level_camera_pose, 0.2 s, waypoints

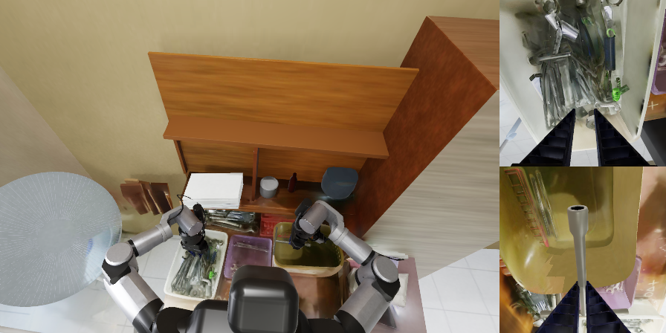R 203 1091 434, -11 99 4, -19 1 -98, 9. L -225 1166 398, 4 99 -12, 96 -7 -27, 26. Camera 1303, 1 78 62, 100 -2 0
R551773358489599504481501402009 L444791349504599488596493473026

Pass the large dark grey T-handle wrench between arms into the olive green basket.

R563778363491600501493501400000 L441798354502599489584492446022
